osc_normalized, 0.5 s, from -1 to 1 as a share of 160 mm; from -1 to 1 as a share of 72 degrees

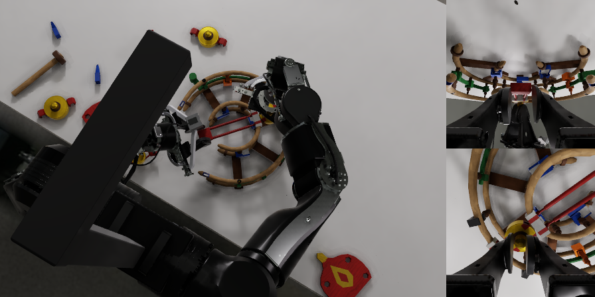R 363 -25 86, 1 -1 -100, -22 98 -1, 16. L 242 73 77, 58 -45 -68, 61 79 0, 27. Camera 38 -107 1193, 18 11 -98, 53 -85 0

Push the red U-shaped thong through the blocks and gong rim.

[0.000, 0.001, -0.002, 0.000, 0.000, 0.000, 1.00, 0.022, -0.019, 0.014, 0.000, 0.000, 0.000, 1.00]
